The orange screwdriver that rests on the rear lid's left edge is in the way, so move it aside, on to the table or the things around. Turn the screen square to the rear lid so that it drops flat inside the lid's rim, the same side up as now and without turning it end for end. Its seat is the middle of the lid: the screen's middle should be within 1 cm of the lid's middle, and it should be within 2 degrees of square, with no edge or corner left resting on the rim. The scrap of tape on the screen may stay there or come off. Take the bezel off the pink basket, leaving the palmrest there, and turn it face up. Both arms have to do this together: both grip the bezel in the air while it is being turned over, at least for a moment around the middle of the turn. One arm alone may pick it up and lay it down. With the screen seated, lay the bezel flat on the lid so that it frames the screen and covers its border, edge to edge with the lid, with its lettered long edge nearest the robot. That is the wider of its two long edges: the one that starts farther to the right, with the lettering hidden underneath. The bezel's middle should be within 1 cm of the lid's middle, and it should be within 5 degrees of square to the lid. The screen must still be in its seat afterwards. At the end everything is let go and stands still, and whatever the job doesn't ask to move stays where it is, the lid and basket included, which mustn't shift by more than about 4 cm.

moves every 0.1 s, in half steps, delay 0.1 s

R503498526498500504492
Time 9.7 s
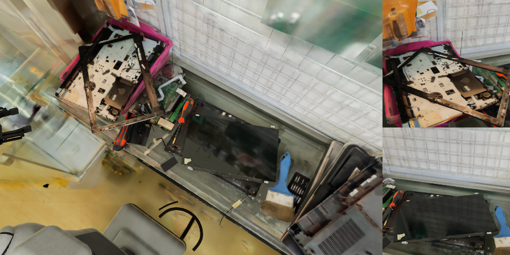C570 R522638222522558579596501473062e502628126 L388634305561555556568499427062e310628234

R506494552496500505492
R508492590492500507485
R506496616489500509488
R496504627489498504492
R487512627490498503500
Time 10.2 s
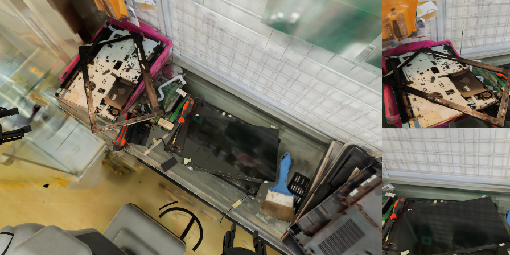C570 R524637246518564575595509470044e509606136 L388634305561555556568499427062e310628234

R476524624490498503500
R473528622492498502500
R462542616490498503500
R457554610491500505500
R449566600489500504500
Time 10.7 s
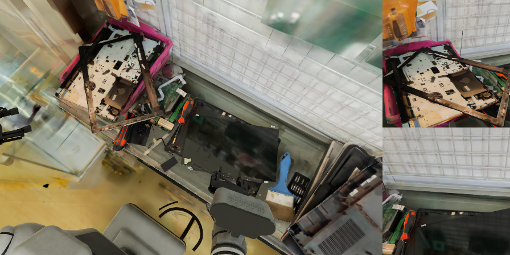C570 R516645277514569571594513469044e506577165 L388634305561555556568499427062e310628234

R448574594490500506500
R442580588490500506500
R435586581490498506500
R430588575488498507500
R430592567487500510500
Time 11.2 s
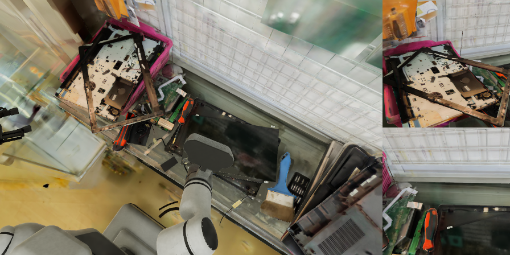C570 R501663300509575566593518467044e494570199 L388634305561555556568499427062e310628234

R443578553489500509500
R456564536491500505500
R472540523496502505500
R478526515497500502500
R493512508
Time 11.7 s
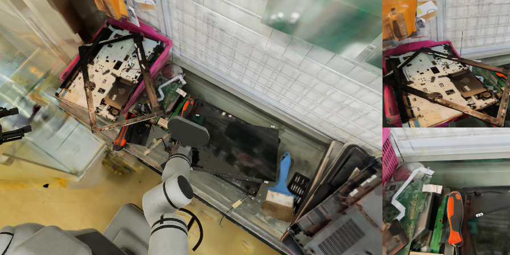C570 R490676309506579561592520465044e488575217 L388634305561555556568499427062e310628234

R497506502
hold
hold
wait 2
R504506523
R506512547
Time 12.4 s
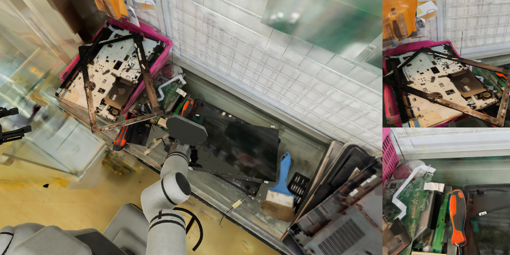C570 R490677311506579561592520465044e489580221 L388634305561555556568499427062e310628234

R509522580
R513532603
R515544602
R512554590
R503550554
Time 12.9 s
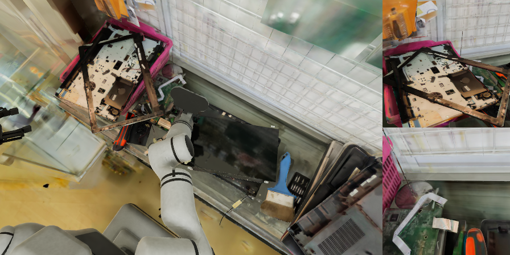C570 R493683336506578562592520466044e492595233 L388634305561555556568499427062e310628234

R496546521
R497532506
R497518506
R499508503499500503460
R498504501499500503460
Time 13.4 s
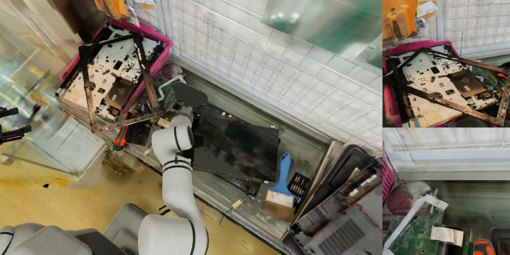C570 R492689340505579561592521465030e490605238 L388634305561555556568499427062e310628234

R502500499500500500471
R502500499500500500472
R502502499500500500472
R502500499500500500472
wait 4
R508486493
R513470490500498500490
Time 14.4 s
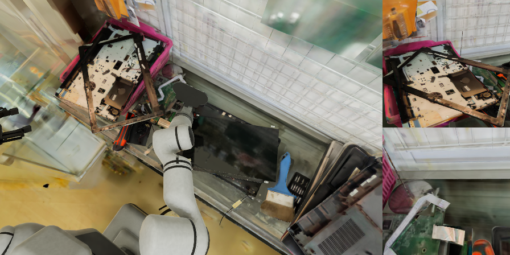C570 R492689339505579561591521465029e494604236 L388634305561555556568499427062e310628234

R527460459501480497490
R536460426503464494490
R542476407503458494490
R526484409503452494490
R522494405503452494490
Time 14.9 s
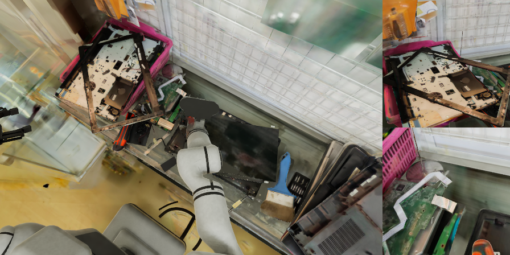C570 R496682321488579561599515501029e510598221 L388634305561555556568499427062e310628234

R522498402501454495490
R521502403501454495490
R519502404501454495490
R517504401499454494490
R515502402499454494490
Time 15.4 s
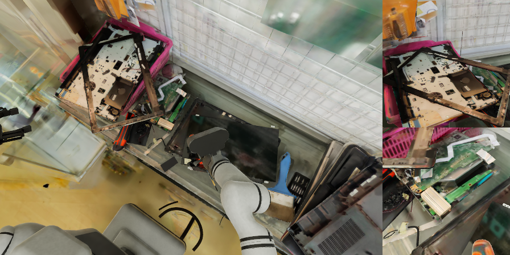C570 R498682297467579551588506548029e526603202 L388634305561555556568499427062e310628234

R514500404499452494490
R514500404499452494490
R511512415501456495490
R510524425501460495490
R506532455499476498490
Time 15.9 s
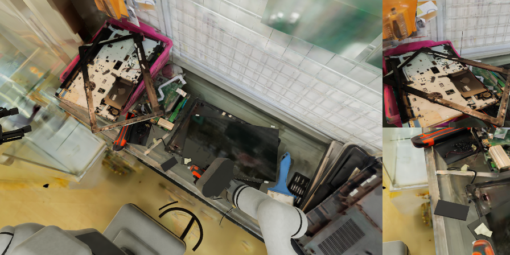C570 R501684273453582534558499581029e530608194 L388634305561555556568499427062e310628234

R501534486498492501490
R498526497
R499518498
R500508500500498500514
R500504500500498500513
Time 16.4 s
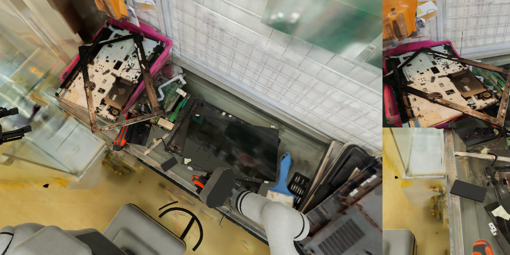C570 R501690271452582532555500584030e531611193 L388634305561555556568499427062e310628234

R500500500500500500511
hold
hold
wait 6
R500478500 L519488512498496501491
R500458500 L538476527496494500491
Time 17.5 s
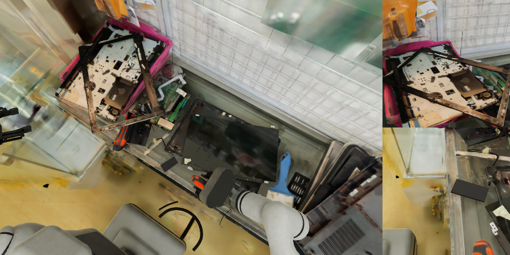C570 R501689271452582531555501584041e531610193 L389633306561555557569498428059e311622237

R520444514503514501500 L566462543495490503476
R540442526503528501500 L585452555491486505481
R557466532503538501500 L606466548495490507484
R564490535505542501500 L618490537495494507493
R565506530504542502500 L624510524493496508500
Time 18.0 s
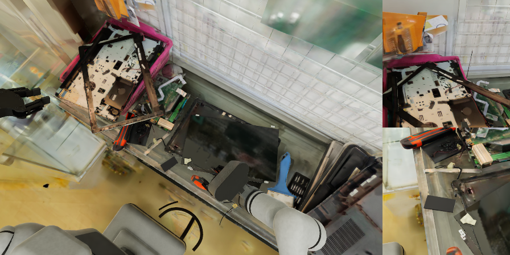C570 R511679277460580544574500567041e530605190 L411623318554559560578493437032e321595250

R563506531501544502500 L628514519495496507500
R563504533501544502500 L629518516495496507500
R563502533503542501500 L629520516495496507500
R563502533505542501496 L626536507495496507500
R563500533505542501500 L623552494494494506500
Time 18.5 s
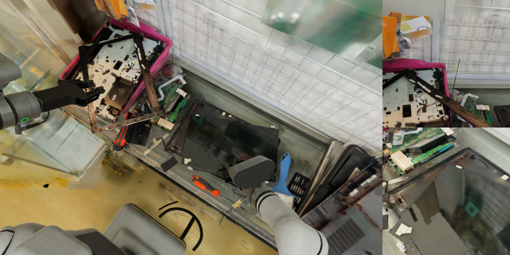C570 R528680286479578559595502531040e530603188 L442626323548563561583491444031e348576268

R563502533503542501500 L615570487494494506500
R562500536503540501500 L610574483497494506500
R559498538504540500500 L607580482494492506500
R560500537504540500500 L606580481494492506500
R556500537504538500500 L599588480492490507500
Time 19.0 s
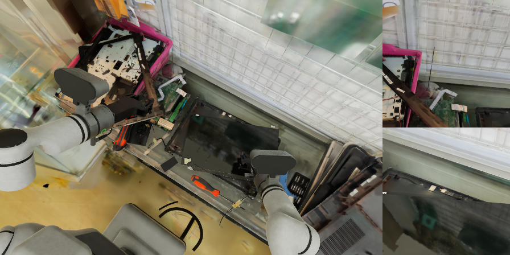C570 R545681294503577564599504490038e527600193 L470643321541567562588489454031e384574275

R557500539503540501500 L596594478491488505500
R555498540503540501495 L593596481490484506500
R553496544504538500495 L592594484490482506500
R553498544503538498495 L576604496489482504500
R553498544502538499500 L556616509491486505500
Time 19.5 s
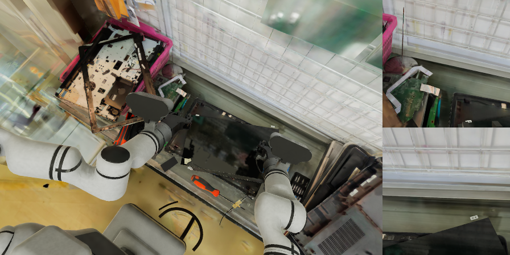C570 R563682301527576559587507451033e522598206 L493665318531573561594487468031e414587272

R543508540502532499500 L520618528496492505500
R537522532501530502500 L500614532
R516530516498516501500 L490580522
R499526510 L496548505
R497520502 L502524499
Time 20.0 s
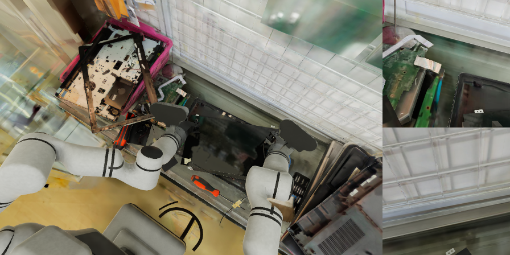C570 R570686308539575553575508434032e517602218 L495687324527575560595489472031e424601273

R500514500 L498516501
R502508499 L498508501
R499506498 L500504500
R500502500
hold
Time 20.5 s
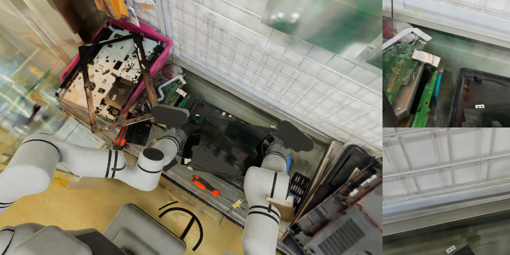C570 R571688307539575553575508434032e517603219 L495689324527575560595489472031e424603273

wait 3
R497506502 L497506502
R496514505 L495512503
R498516504 L496516500
R500516500 L499516498
R502512499 L501514497
R501512497 L502510499
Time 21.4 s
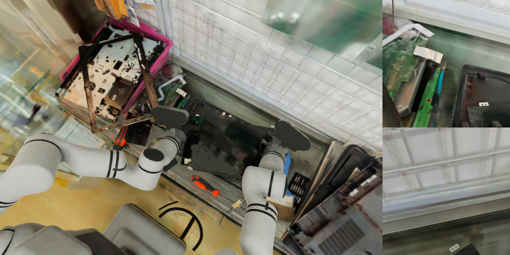C570 R570690309539575554575508434031e516605220 L495691325527575561595489471031e425604273

R499512494 L499510498
R498512492 L498510497
R492512493 L503508494
R485512495 L509506492
R476512495 L515506489
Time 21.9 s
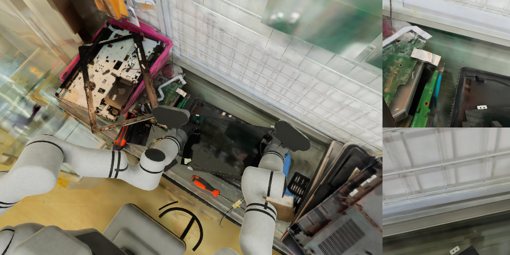C570 R570690309540574554575509434031e516604220 L496691325527574561595489472031e425605273

R471510498 L518506487
R474510492497496502500 L518506492496504498500
R474512487498494504500 L518506495495506499500
R474512478499492505500 L522502502495510499500
R472512472499490505500 L524504505495512496500
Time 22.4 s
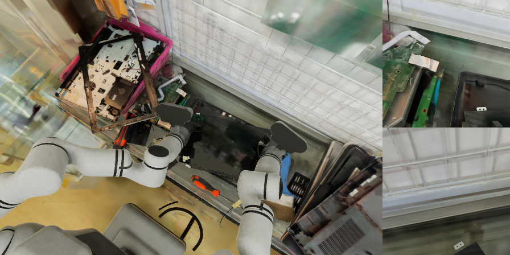C570 R568690306539574554577507436032e515601219 L497691328526575561595492470032e426608273

R471512470499490505500 L527502507494514494500
R469512469499490503500 L527500507495516496500
R469510469499490503500 L527500507495514496500
R467508470498488504500 L527502507497512495500
R474506483499494505500 L524502498497508495500
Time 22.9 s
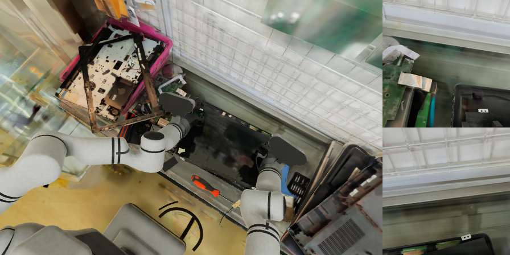C570 R564690298534575557582507443032e517596213 L500691334532575558592492461032e423609277

R476506486500496504500 L522506494495508496500
R474508487499492503500 L523506496495510496500
R472508488499492503500 L521506497495510496500
R477508492500496504500 L517504490495506496500
R477508499498496504500 L510504485495506496500
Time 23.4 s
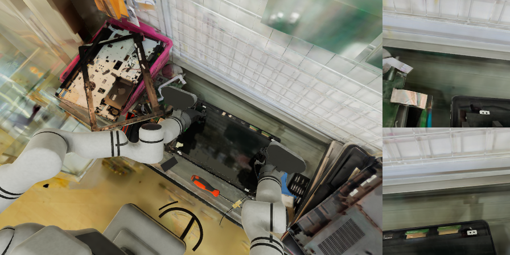C570 R562690295531575559584508446032e519594209 L502691337535575556589492456032e422610280

R473508506498494504500 L504502486495508496500
R471506510500492504500 L500502488496508498500
R473506509500494504500 L503506489496506498500
R476506507 L506506490496506498500
R474506508499494503500 L505506488496508498500
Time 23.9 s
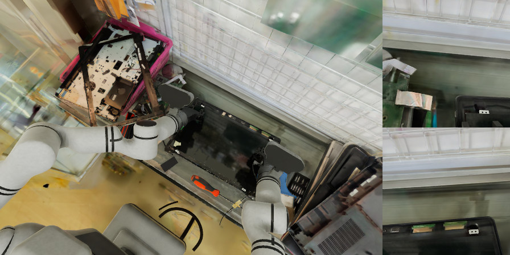C570 R560690295529576558585507448032e520594207 L500691337537575554588491452032e419609282

R477506508501494502500 L505504488496506498500
R481500511 L506504487
R483498510 L510502485
R484500509 L510502485
R500500500500500500500 L500500500500500500500
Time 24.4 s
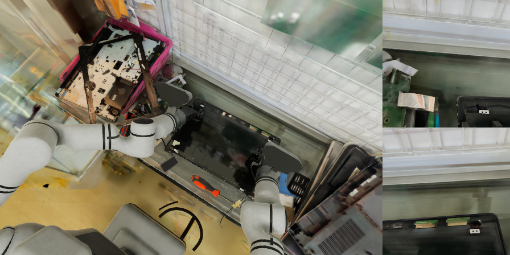C570 R559691295528576559586507449032e520594208 L499692338538575554587491451031e418608283

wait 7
R495500503 L504500495
R491504505 L508502493
R493506508 L508502493
R496506509500496500500 L508502493500498500500
R497504506500494500500 L508502491
R499504505 L509504488499498498500
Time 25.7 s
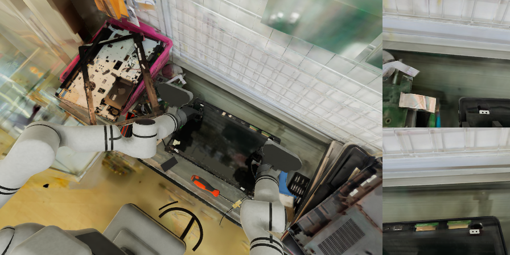C570 R559691297528575559587506451032e520595208 L499692338536575555588492453031e419609282

R497504502 L509504488
R496506500 L509504488
R494506501e507506496 L509504488
R494506501 L509504488
R500500500 L500500500500500500500
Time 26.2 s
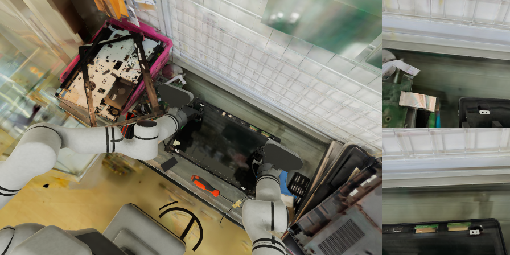C570 R560691297528575560587507451032e521597207 L499692338536575556588492454031e420609281

hold
hold
hold
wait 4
R505500497 L497500502
R509498495 L491498505
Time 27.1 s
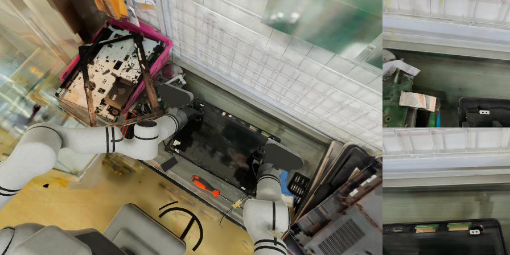C570 R560691297527576559587507451032e522597206 L499692338536575556588492454031e420608281

R510490494 L491490505
R510484494 L492482507
R507468489 L500466491501502502500
R502458483 L507454473500508504500
R489436476501502497508 L505432444498520508500
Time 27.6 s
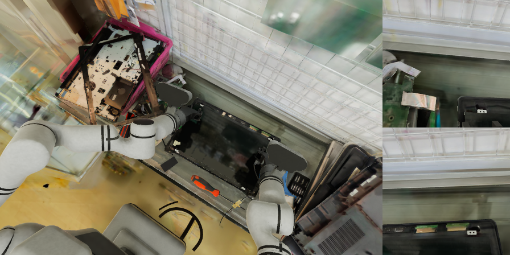C570 R560686295527576559587507451032e522594201 L500687334537576553587492451031e416603282

R479422468499502498508 L493414428497526511500
R467422462495500499506 L469408426496534514505
R456432456491502500500 L445414428494540517505
R445442453488502500500 L415424452493540516505
R444442451488502500500 L401428471493538516500
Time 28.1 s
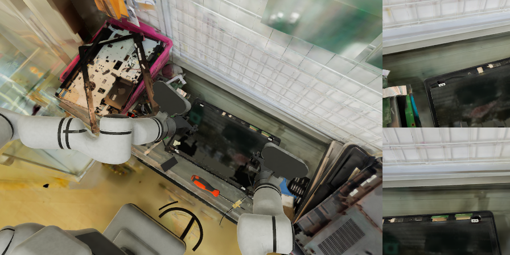C570 R548670285526580553586506449039e516582192 L491668312542584534563499423036e403590283

R443444452488500500500 L378448505495530515500
R444444454489502501500 L374458521495528512500
R440444456489502501500 L365468533495526515500
R442444455489502501500 L368468531494524513500
R453454462491500500500 L392474529494518510500
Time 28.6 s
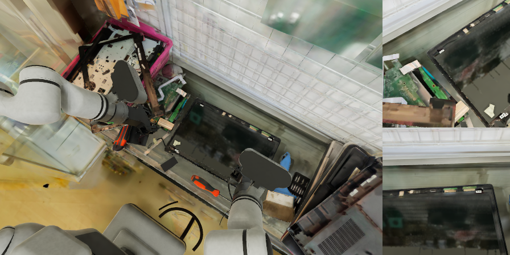C570 R532658272525587543585501448039e510575184 L461658313538591516535502406037e379584289

R465464471494500501500 L415480525495512507500
R477478481 L443488517499508505500
R489484488 L460492514499502503500
R499492494 L481494506
R502496499 L490498506
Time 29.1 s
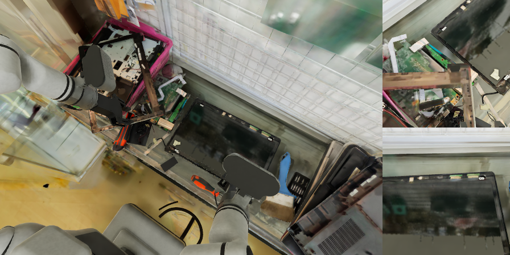C570 R526652267524588541586501448039e508574181 L448655316536593511527501404037e369584289

R504498500 L494498506
R504498500 L494500506
R504498500 L494500506
R504498500 L496500505
R504498500 L496498505
R504498500 L496498505
R504498500 L496500505
L496500505
L496500505
